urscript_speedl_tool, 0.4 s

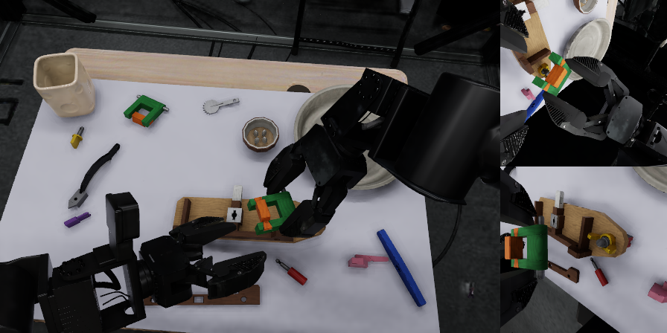R 42 596 192, -51 81 -30, 27 -18 -95, 55. L 2 597 149, 85 34 40, 53 -55 -64, 75. Camera 759, 0 91 41, 100 0 0

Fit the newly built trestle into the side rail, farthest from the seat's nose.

speedl(in_tool([0.000, 0.000, 0.000, 0.00, 0.00, 0.00]), a=5) # right
rq_move(215) # right
speedl(in_tool([0.016, -0.014, -0.001, -0.18, 0.12, 0.31]), a=5) # left
rq_move(20) # left
